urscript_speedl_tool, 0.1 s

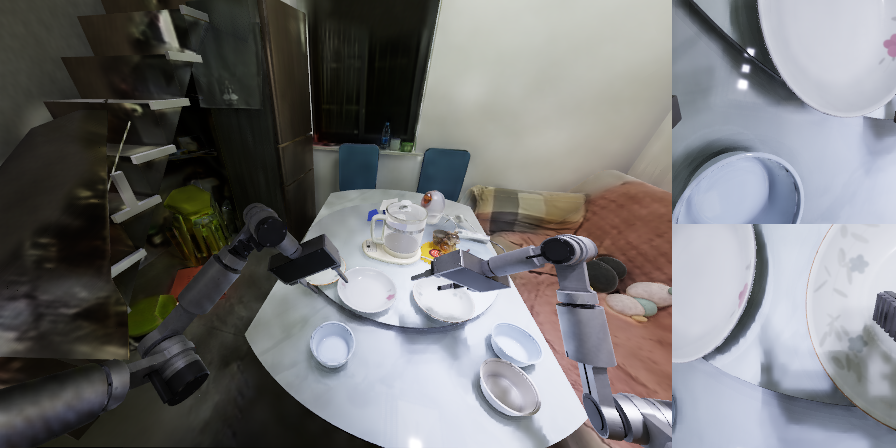R 267 493 469, -44 77 47, 88 47 6, 92. L -17 493 462, 45 86 22, 89 -46 -1, 92. Base. Head 0 32. Camera 640, 0 53 85, 100 0 0

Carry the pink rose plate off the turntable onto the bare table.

speedl(in_tool([0.000, 0.000, 0.000, 0.00, 0.00, 0.00]), a=5) # right
rq_move(0) # right
speedl(in_tool([0.000, 0.000, 0.000, 0.00, 0.00, 0.00]), a=5) # left
rq_move(0) # left
set_base([0.050, -0.001, 0.03])
set_head([0.00, 0.00])
